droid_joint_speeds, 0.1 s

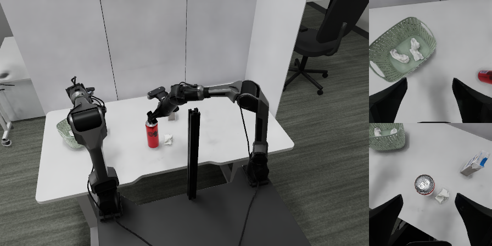R joints 63 102 -81 -25 48 46, 265 55 205, 49 28 -82, 48 -88 -2, 94. L joints 13 82 -62 -12 52 25, 337 335 193, 38 -8 -92, -14 -99 2, 80. Camera -672 180 1013, 72 -18 -67, -25 -97 0

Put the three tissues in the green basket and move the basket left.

[-0.03, 0.11, 0.08, -0.07, -0.25, 0.05, 0.05, -0.09, -0.05, 0.11, -0.08, -0.07, 0.18, 0.18]
